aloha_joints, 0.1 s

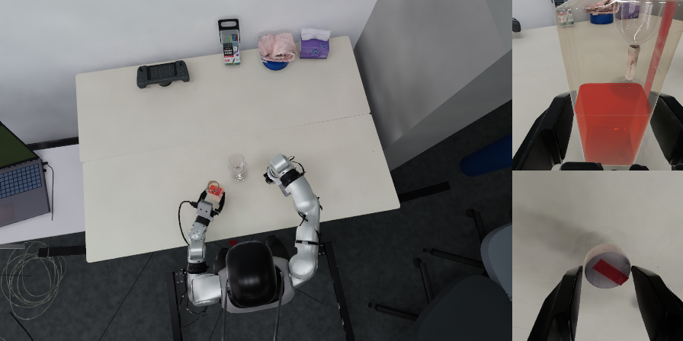R joints -95 -34 75 48 -99 -86 -15, 328 -123 63, -1 6 -100, -43 90 6, 38. L joints -1 16 -2 -24 -10 20 -23, 307 95 80, 84 -51 -16, -52 -85 0, 56. Camera 79 -16 1238, 24 -4 -97, -17 -99 0
[-0.014, 0.286, -0.032, -0.418, -0.175, 0.352, -0.404, 0.68, -1.664, -0.600, 1.317, 0.843, -1.727, -1.499, -0.256, 0.47]

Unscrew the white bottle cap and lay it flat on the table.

[-0.010, 0.283, -0.037, -0.387, -0.176, 0.313, -0.416, 0.62, -1.679, -0.535, 1.556, 0.945, -1.710, -1.373, -0.375, 0.39]
